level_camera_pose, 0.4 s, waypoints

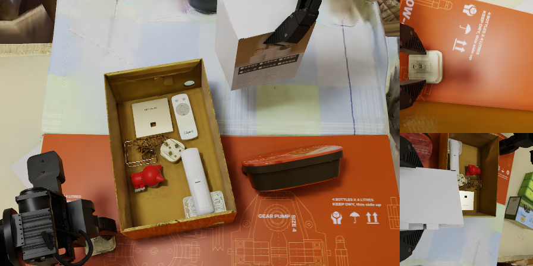R 86 566 414, -49 86 -13, -24 1 97, 80. L -225 799 102, 0 100 0, 97 0 25, 40. Camera 851, -3 93 36, 100 3 0
R522641353451586487476501597080 L444700275500600500597500525040

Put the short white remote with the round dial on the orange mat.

R522641353451586488476501597040 L443681280500600500597500525045
